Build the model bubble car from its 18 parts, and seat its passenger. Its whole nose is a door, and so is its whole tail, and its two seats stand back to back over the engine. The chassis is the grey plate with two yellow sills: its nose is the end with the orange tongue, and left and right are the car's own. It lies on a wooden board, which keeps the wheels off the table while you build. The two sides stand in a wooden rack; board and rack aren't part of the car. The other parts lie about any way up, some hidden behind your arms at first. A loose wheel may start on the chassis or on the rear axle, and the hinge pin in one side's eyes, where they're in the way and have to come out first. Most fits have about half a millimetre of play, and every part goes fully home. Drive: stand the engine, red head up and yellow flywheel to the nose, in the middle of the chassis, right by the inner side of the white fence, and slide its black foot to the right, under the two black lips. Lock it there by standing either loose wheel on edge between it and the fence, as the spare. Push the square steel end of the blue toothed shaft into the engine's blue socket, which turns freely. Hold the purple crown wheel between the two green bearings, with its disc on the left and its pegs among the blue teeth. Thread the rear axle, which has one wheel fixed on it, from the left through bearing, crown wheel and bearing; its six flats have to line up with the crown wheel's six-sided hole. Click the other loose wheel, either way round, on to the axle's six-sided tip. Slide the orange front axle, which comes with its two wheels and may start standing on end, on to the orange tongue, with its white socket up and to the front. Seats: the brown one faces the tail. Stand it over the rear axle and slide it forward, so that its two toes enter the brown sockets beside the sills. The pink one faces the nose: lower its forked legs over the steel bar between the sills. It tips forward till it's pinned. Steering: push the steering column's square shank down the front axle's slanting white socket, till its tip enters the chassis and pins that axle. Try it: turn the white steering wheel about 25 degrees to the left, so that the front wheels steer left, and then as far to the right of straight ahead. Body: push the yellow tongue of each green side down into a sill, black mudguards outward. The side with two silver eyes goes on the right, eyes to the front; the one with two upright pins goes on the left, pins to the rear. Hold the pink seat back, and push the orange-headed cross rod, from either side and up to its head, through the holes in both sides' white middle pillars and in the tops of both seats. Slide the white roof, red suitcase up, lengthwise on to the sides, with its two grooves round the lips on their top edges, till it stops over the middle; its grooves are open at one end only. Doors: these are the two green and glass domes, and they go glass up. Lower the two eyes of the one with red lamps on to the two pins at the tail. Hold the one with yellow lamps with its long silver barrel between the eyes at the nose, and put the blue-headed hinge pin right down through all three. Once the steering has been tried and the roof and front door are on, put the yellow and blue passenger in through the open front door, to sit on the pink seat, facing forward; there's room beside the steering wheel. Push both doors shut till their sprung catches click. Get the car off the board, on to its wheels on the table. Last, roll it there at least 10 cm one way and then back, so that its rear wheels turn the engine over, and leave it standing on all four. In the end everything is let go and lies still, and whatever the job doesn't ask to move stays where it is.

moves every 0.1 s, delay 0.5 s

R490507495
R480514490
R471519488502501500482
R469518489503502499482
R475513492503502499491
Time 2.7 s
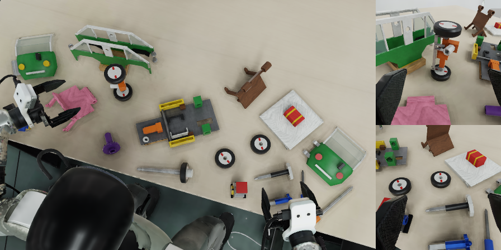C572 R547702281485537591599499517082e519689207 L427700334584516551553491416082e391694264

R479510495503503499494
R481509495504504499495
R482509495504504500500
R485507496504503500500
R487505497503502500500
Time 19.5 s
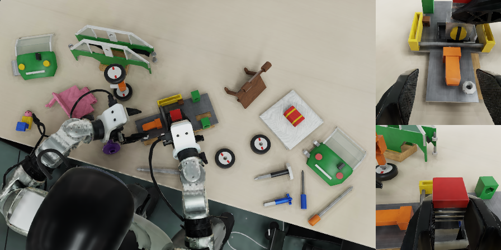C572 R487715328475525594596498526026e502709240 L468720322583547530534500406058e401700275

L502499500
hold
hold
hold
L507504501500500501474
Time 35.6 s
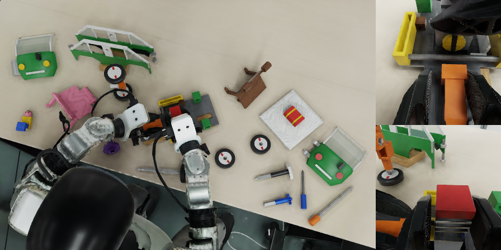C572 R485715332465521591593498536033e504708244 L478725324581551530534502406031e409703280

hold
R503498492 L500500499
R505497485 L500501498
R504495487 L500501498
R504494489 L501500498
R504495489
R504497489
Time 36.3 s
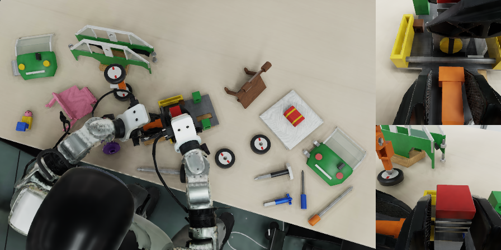C572 R485715332465521592593498536033e505708243 L478725324582550529533502406031e409703280

R503497491
R501498494
R500498496 L499500500500500500469
R500499498 L499500500500500500469
L500500499499501500479
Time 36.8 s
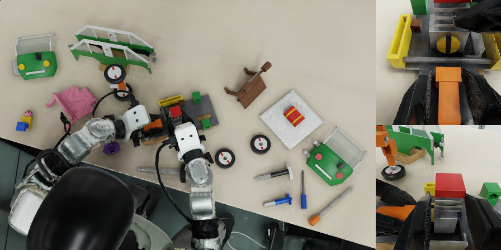C572 R487714326466521592594497535033e505708238 L479725323582550529533501405031e409704280

L500500499499501500479
L499500499499501500479
L500500497
L501500495500502500490
L501500493
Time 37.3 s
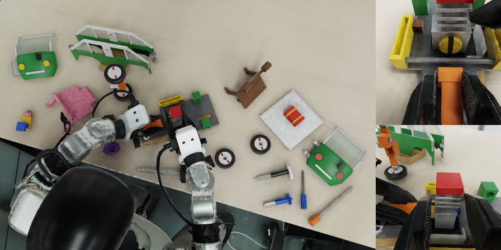C572 R488713324466520592593497535033e506708236 L479725324582550530533502406022e409704280

L502500492500503500490
L502500493500503500490
L502500496
L502500496
L502501497
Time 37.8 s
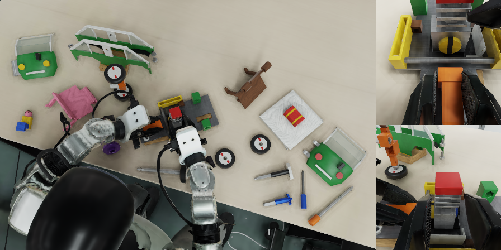C572 R488713324465520592593498536033e506708236 L479725323582550528532501405022e409704280

L501500497
L501500498
L501500498
hold
hold
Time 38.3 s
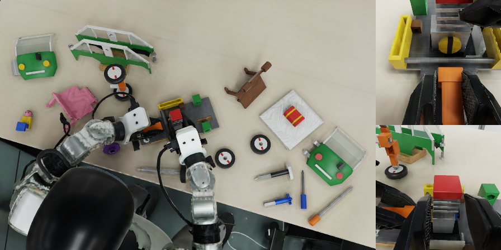C572 R488713324465520592593498536033e506708236 L479725321582550527531501405022e408703280

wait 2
R500494498
R501487497
R501479494
R501476492
R501471489499500500500
R502468487
R503470486497498498500
R504473485496497497500
R506477483494494496507
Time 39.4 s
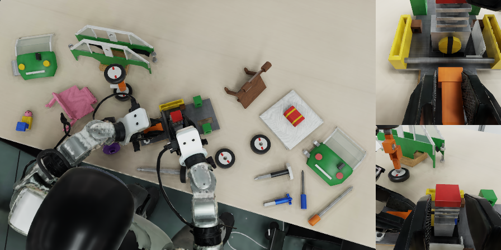C572 R488709322465521591593498536033e507708236 L479725321583550526530501405022e408703280

R507478481494492496507
R508484484494492496507
R507490487495494497500
R509487483495491494511
R511481477495486492510
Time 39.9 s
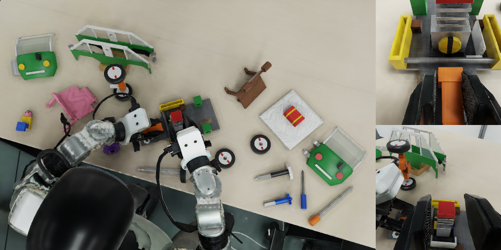C572 R489695317463524590592497539034e511706241 L479725321583550526530501405022e408703280

R517482472494489493517
R522489470492495496513
R527498473491505500517
R528504476491511503511
R526511481493512505511
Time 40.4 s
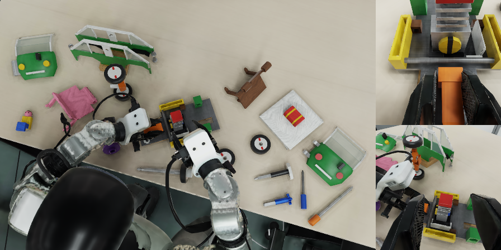C572 R493688310453534581585492552048e521700247 L479725321583550526530501405022e408703280

R527514486496511504507
R527516492499508501506e493494449
R528516496501505498500e493490455
R525519499502502498500
R526522501503502498500
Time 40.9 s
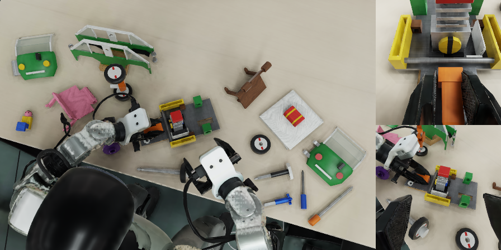C572 R502688296455548575584495554074e531690238 L479725321583550526530501405022e408703280

R526528502503501498500
R526533502502501498500
R519525501501501497500
R517525501500501497500
R515526501
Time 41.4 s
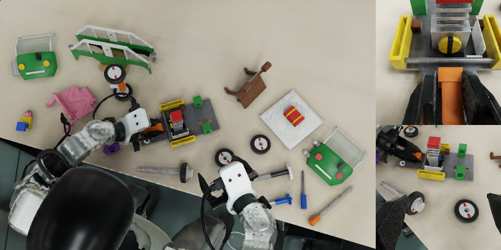C572 R511698291459551575588502547081e528689218 L479725321583550526530501405022e408703280

R516528501
R513523500
R511519500
R509515500
R508513500
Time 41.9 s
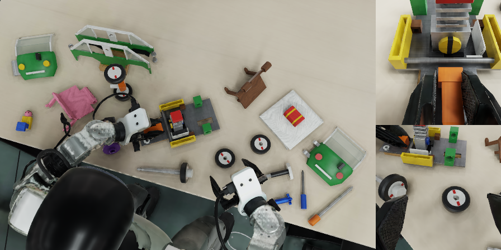C572 R518709292459550576588500547081e524691214 L479725321583550526530501405022e408703280

R507511500
R507510500
R507509500
R507509499
R507508499
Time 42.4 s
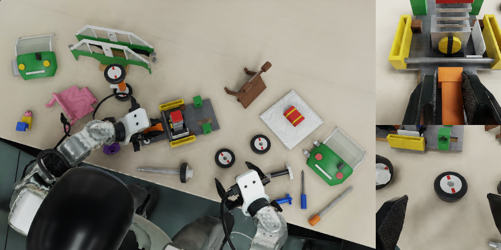C572 R521718292459550576588500547081e522693214 L479725321583550526530501405022e408703280

R506505500
R505502500
R504501500
R504501499
R504501499
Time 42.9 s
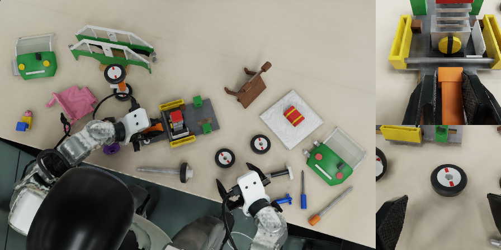C572 R522722292459550576588500547081e521694215 L479725321583550526530501405022e408703280

R504501499
R503501499
R502500500
hold
hold
hold
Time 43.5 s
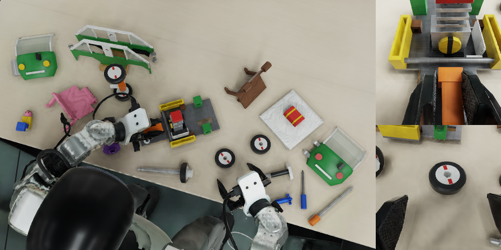C572 R523723292460550576588499547081e521694215 L479725321583550526530501405022e408703280

R497504508500502500495
R494508515500503500495
R492509513
R492510510
R493509510
R494507508
R495507506
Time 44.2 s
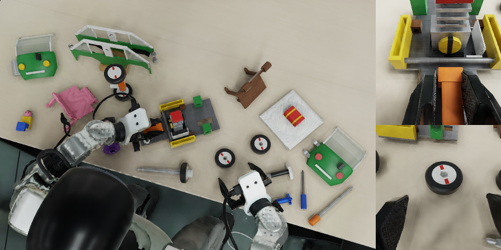C572 R523723294462550577589498545078e521695216 L479725321583550526530501405022e408703280

R495506506
R494505508
R494506507
R494506507
R495506507
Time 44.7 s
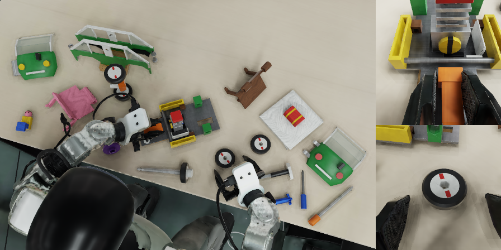C572 R521726298463551578590499544077e520697220 L479725321583550526530501405022e408703280

R495504506
R496503503500499500460
R497501501500499500460
R497500501500499500460
R497500501500499500460
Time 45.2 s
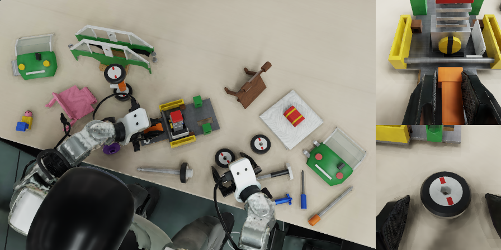C572 R519728301463551578590499544077e520699222 L479725321583550526530501405022e408703280

R497500501500499500460
R498500501500499500460
hold
hold
hold
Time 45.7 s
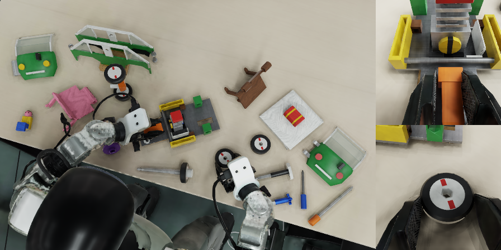C572 R519729302463551578590499544051e520699223 L479725321583550526530501405022e408703280

hold
R500493500
R500485500
R500479500
R500477501
R500485501
R501492501
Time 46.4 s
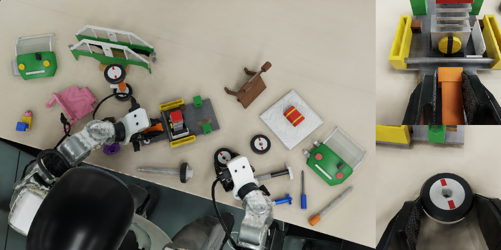C572 R518729302462551577589499545052e520699223 L479725321583550526530501405022e408703280

R501496501
R501496501
R501496501
R501496501
R501498501
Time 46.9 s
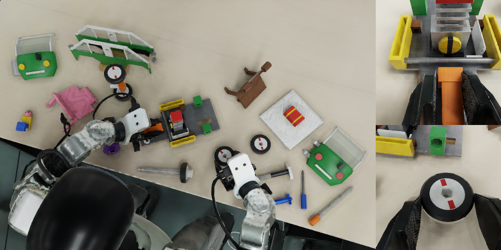C572 R518723302462552577589499545052e522698223 L479725321583550526530501405022e408703280

hold
hold
hold
hold
hold
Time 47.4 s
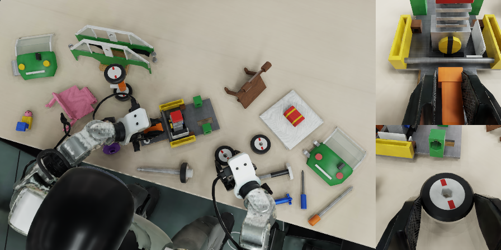C572 R518722302462551577589499545052e522697223 L479725321583550526530501405022e408703280

hold
R498499501502495495490
R496498502504489490490
R493499502505485485490
R492500502505484485490
R491499503506484484490
R492498503506483484490
R491498503505483484490
R491498503505484484490
R491499503505484485490
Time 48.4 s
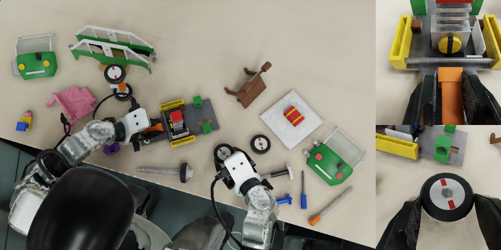C572 R517721303459551575582486555052e524696224 L479725321583550526530501405022e408703280

R491498503505484485490
R492498503505484484490
R492498503505484484490
R491498503505484484490
R491497504505484484490
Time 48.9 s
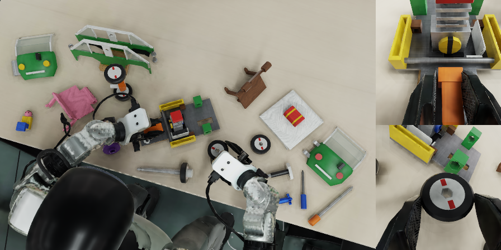C572 R514719305453555569561463571052e527694227 L479725321583550526530501405022e408703280

R492497504505484484490
R492497504505484484490
R492497503505484485490
R492497503505484485490
R493497504505485484490
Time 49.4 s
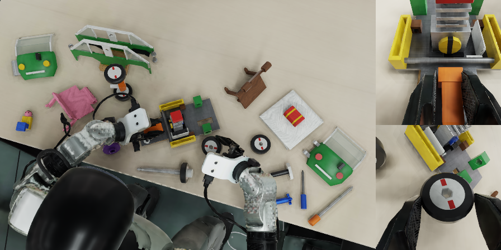C572 R510716307450560562531445578052e530691232 L479725321583550526530501405022e408703280

R493497504505485484490
R493497504505485484490
R493497504505484484490
R493497504505485484490
R493497504505485484490
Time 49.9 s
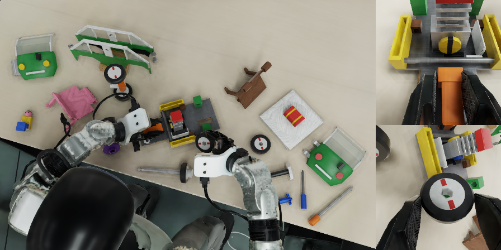C572 R506713309450566556498435576052e533689237 L479725321583550526530501405022e408703280

R494497504505485484490
R493496505506484484490
R494497505505485485490
R493497505505485485490
R493497505505485485490
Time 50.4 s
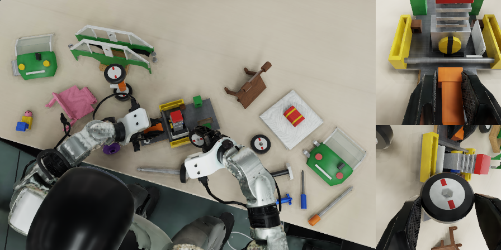C572 R502711311453573550464433565052e534686244 L479725321583550526530501404022e408703280

R493497506506484485490
R493498506506485484490
R493498506506485484490
R493499506505485484490
R494499506505485485490
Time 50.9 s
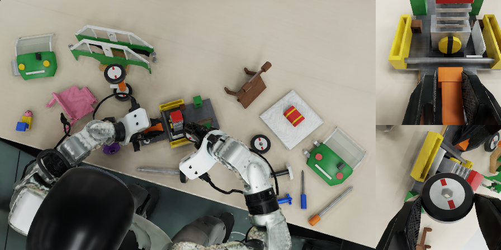C572 R498708313459579546435439546052e534682251 L479725321583550526530501404022e408703280

R494500506505485485490
R494500506506485485490
R494500507506485484490
R495501507506485484490
R495503507506485484490
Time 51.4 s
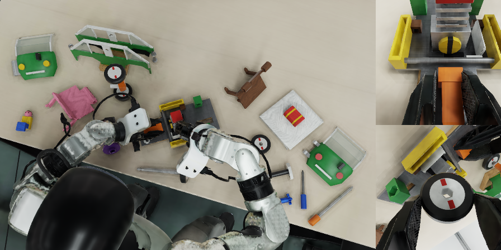C572 R494707315466583544414454522052e533679259 L479725321583550526530501404022e408703280

R495504506506485484490
R495506507507484484490
R496507507507485485490
R499505506505490490490
R500504505503495494490
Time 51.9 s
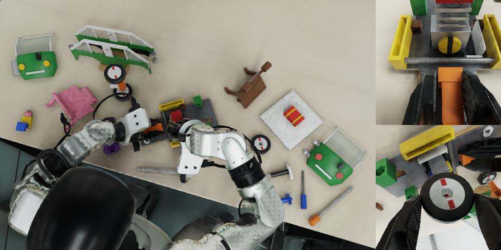C572 R491707317475586544404474496052e530676265 L479725321583550526530501404022e408703280

R500504504502497496490
R499505504502498497490
R499506504502498497490
R499507504502498497490
R499504504502499498490
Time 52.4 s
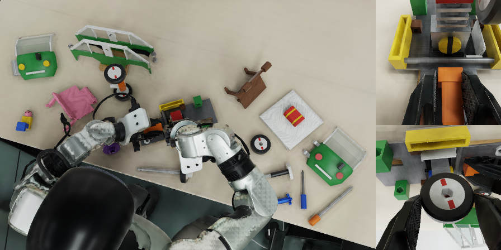C572 R489710318482587546404494474052e528676269 L479725321583550526530501404022e408703280

R500501503
R499499503
R499498503
R499498503
R499498503
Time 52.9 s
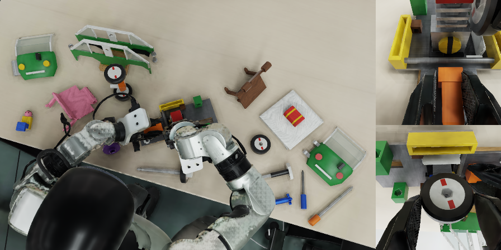C572 R489713318484587547405499470052e527677270 L479725321583550526530501404022e408703280

R499498503
R500499502
R500499502
hold
hold
hold
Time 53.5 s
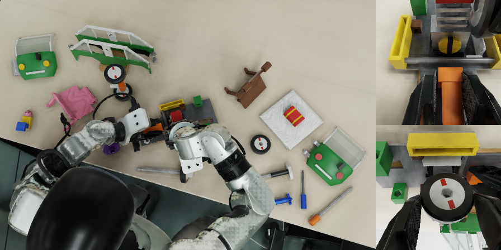C572 R489713319484587547405499469052e526677270 L479725321583550526530501404022e408703280

hold
R502498500501500499490
R503496499
R503496499
R502498499
R500499498
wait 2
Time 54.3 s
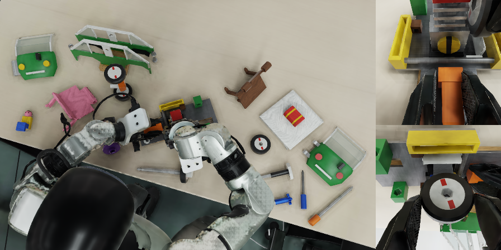C572 R489713319484587548405499470052e526677270 L479725321583550526530501404022e408703280

hold
hold
hold
hold
hold
hold
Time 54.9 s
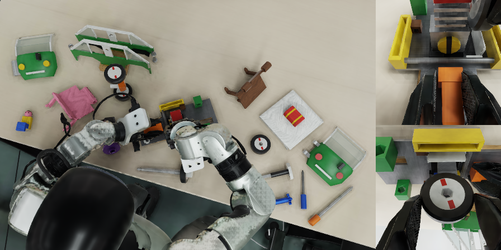C572 R490712319485586548405501470052e527677270 L479725321583550526530501404022e408703280

R500501499501500499490
hold
R500505499
R501509501
R501511501
R500511502
R500511501
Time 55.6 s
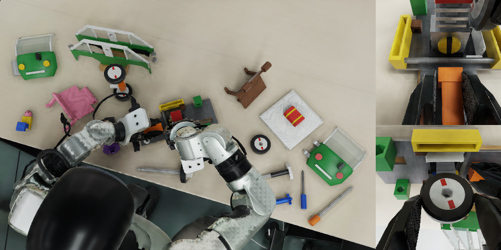C572 R489712319485586549405501469052e527677269 L479725321583550526530501404022e408703280

R500510501
R500509500
R499509500
R499510500
R500510500
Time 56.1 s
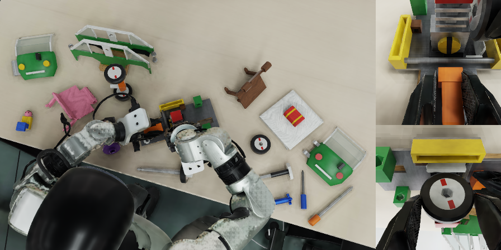C572 R490716318485586549405501470052e527679268 L479725321583550526530501404022e408703280

R500507500
R500504500
R499503500
R499502499
R499502499
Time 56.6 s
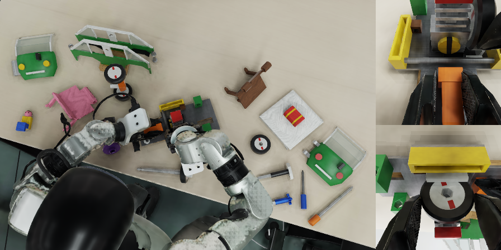C572 R490719319485586549405501470052e526681268 L479725321583550526530501404022e408703280

R499502499
hold
hold
hold
R500501500500499500514
R500501500500500500507
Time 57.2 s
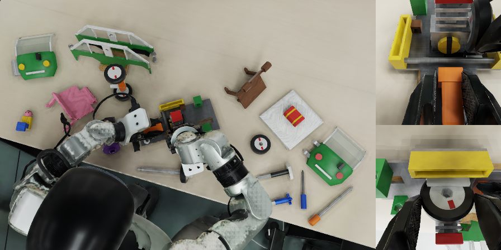C572 R490720319485586549405501470052e526681267 L479725321583550526530501404022e408703280

hold
hold
hold
hold
hold
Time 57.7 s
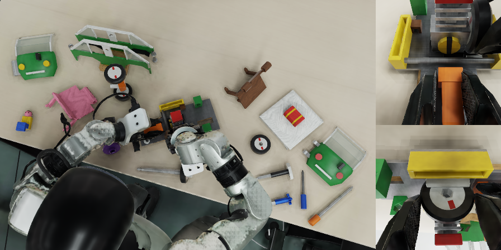C572 R490720319485586549405501469056e526682267 L479725321583550526530501404022e408703280

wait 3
R501491495
R503482489
R504476485499501503500
R504475485499503505500
R508481485497509508500
R512485486496514511500
R517492486494517512500
